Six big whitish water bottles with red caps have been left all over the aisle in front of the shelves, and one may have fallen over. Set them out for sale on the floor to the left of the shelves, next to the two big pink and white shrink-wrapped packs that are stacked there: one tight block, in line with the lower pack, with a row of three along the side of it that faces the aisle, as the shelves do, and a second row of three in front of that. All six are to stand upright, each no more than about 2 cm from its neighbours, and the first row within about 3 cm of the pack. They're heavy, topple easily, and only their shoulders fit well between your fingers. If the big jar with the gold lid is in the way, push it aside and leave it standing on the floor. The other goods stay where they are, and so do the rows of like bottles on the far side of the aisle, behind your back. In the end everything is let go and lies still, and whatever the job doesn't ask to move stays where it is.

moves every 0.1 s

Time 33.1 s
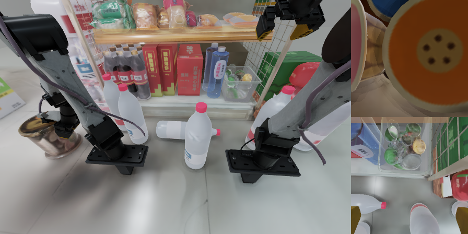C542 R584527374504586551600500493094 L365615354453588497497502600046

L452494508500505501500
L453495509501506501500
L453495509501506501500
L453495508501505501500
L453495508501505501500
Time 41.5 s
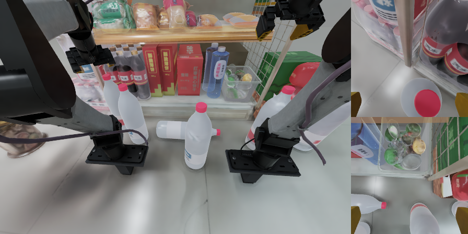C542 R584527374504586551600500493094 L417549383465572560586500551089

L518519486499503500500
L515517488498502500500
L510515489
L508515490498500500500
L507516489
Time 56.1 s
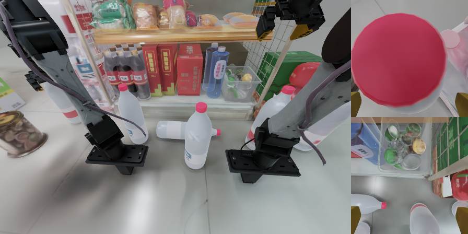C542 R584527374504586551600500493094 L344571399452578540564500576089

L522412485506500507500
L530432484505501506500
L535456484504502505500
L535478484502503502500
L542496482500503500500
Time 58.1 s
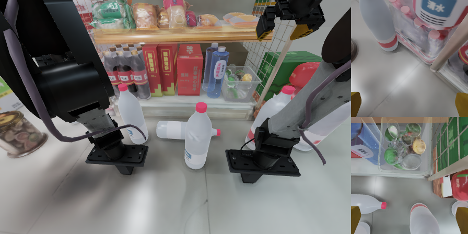C542 R584527374504586551600500493094 L400546371457571556579500561089

L543509483499511500500
L543509482499512499500
L543509482499513499500
L544510483499515500500
L544511483498516500500
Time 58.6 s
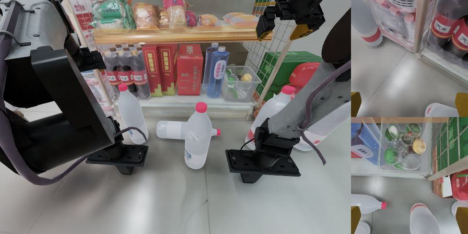C542 R584527374504586551600500493094 L418546364468570563589500545089

L529510488499511500500
L527513489498512499500
L533516486498515499500
L532515487498515499500
L531516487499517500500
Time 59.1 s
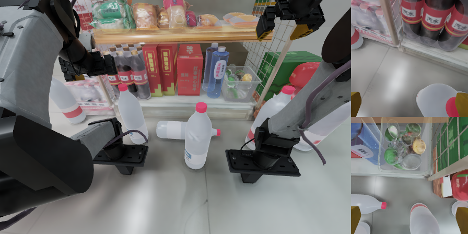C542 R584527374504586551600500493094 L431547359481570569597500526089

L529520487498517500500
L524519488498514499500
L521517489498513500500
L519517490498513500500
L518517490498512500500
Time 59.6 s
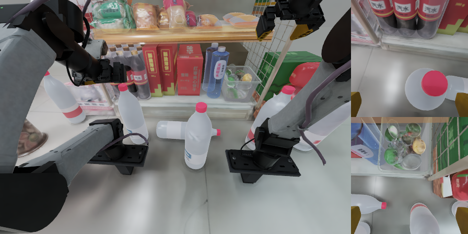C542 R584527374504586551600500493094 L440550355496570571600501505089

L514515491498510499500
L510514493498507499500
L509513493498506499500
L511514493498507500500
L511514493498508500500
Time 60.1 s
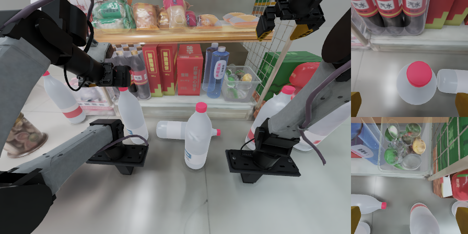C542 R584527374504586551600500493094 L445552353504570571600501494089

L508514493498506499500
L506513493498505499500
L506513494498505500500
L506512495498504500500
L504511496498503499500
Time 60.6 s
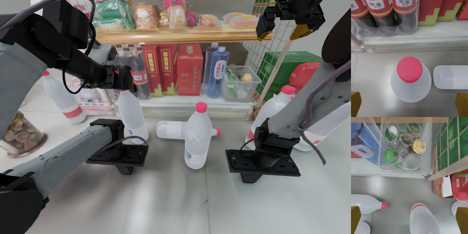C542 R584527374504586551600500493094 L447552352508570571599501488089

L501511497
L500511497
L504511496
L503508497
L502504499
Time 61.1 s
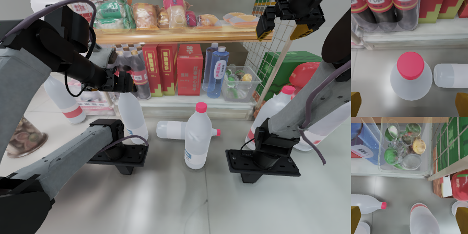C542 R584527374504586551600500493094 L446555352508571570599500489089

L501502499
hold
hold
hold
hold
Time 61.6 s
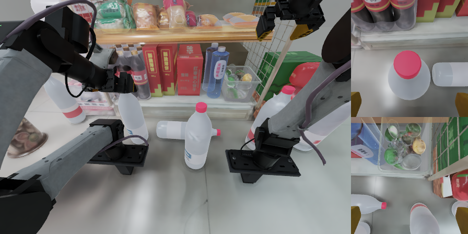C542 R584527374504586551600500493094 L447555351509571570599500487089

L500507503
L500513506
L500524513
L500530517
L500522511
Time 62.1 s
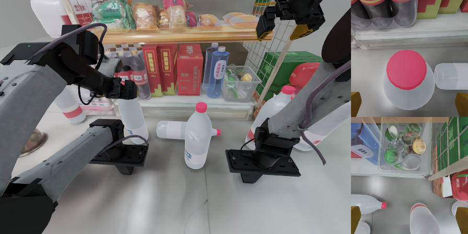C542 R584527374504586551600500493094 L447564355509572569599500487089

L500523511
L500526515
L500523511
L500518508
L500512509
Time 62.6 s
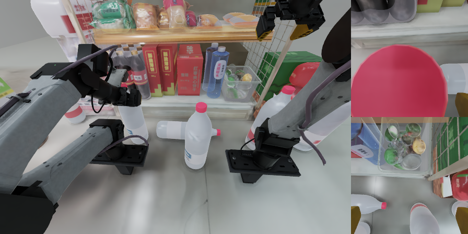C542 R584527374504586551600500493094 L448574359510572569599500486089

L499509506
L499504503
L499498503502498500500
L499497504502497500500
L499497503502498500500
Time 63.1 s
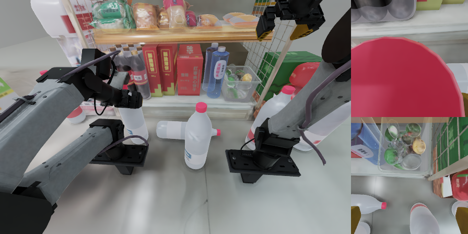C542 R584527374504586551600500493094 L448576360510572569599500486089

L498498503501497500500
L498499502
L499499502
L500500501500499500460
L500500500500500500460
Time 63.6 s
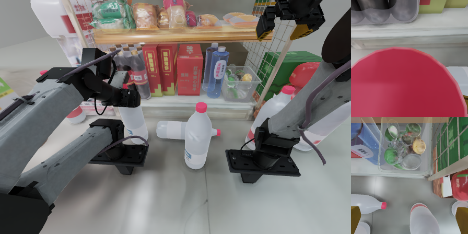C542 R584527374504586551600500493094 L448576361508571570599500488074

L500500500500500500460
L500500500500500500460
L500500500500500500460
hold
L501485508507500500490
L502471516514500499490
L501472516513500499490
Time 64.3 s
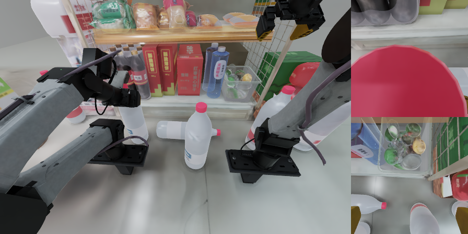C542 R584527374504586551600500493094 L448576361508571570599500488074

L501473513512500499490
L501473510512500499490
L501473510512500499490
L501473510512500499490
L500473510511500499490
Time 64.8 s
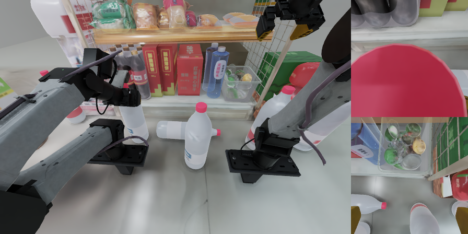C542 R584527374504586551600500493094 L448576362508570571599500489074

L500468505507500499490
L500464500503500500490
L500458496500501500490
L499454495500500500490
L501455501505501499490
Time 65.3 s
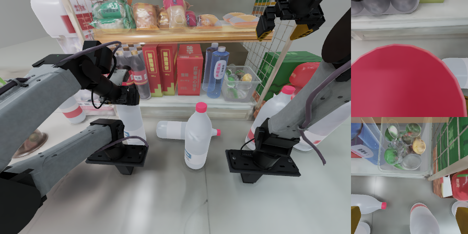C542 R584527374504586551600500493094 L448574359507578562599501489074

L501459506509501499490
L501466507510501498490
L501470505509501499490
L502472505509501499490
L502472505508501499490
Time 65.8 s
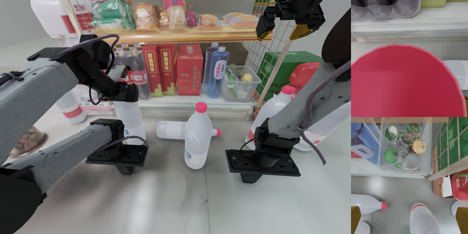C542 R584527374504586551600500493094 L447570359506577563599501490074

L501474505508501499490
L501479504506501499490
L502489502504501500490
L501496500
hold
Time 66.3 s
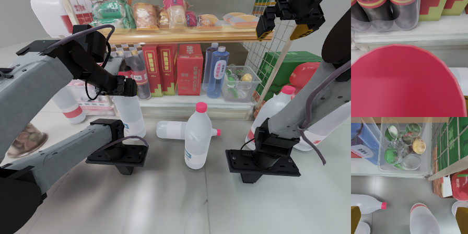C542 R584527374504586551600500493094 L448564360507573568599501488074

hold
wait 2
L499500504
L497500508500498499490
L492500519500495499490
L488499529500493500490
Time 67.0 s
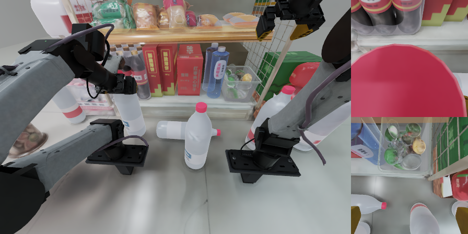C542 R584527374504586551600500493094 L446563364505571570600500492074

L480500533499491500490
L474501531498489500490
L475499523499490500490
L471495518501489501490
L466492514502488500490
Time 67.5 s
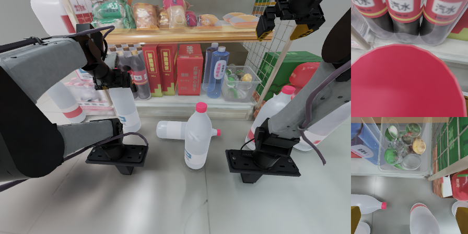C542 R584527374504586551600500493094 L436566375494574567599500510074

L471492510502490500490
L468492505502489501490
L465493502502488500490
L472494501502490500490
L470493499502490501490
